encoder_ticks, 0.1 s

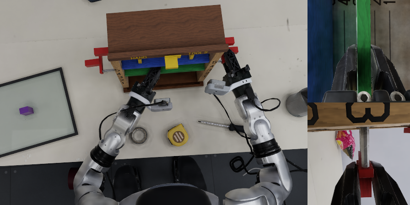R joints -20 -43 10 -5 -44 -1 3, 382 -188 135, 96 27 -1, 1 -1 100, 16. L joints -29 24 -28 -16 65 6 -16, 350 -2 137, 82 -57 0, 0 0 -100, 13. Camera 138 26 831, 17 -1 -99, -8 -100 0
1822,1561,2164,1988,1551,2042,2077,16,1722,2324,1731,1871,2789,2120,1861,13

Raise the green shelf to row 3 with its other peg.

1816,1574,2175,1972,1537,2061,2087,0,1722,2324,1730,1871,2787,2119,1862,0
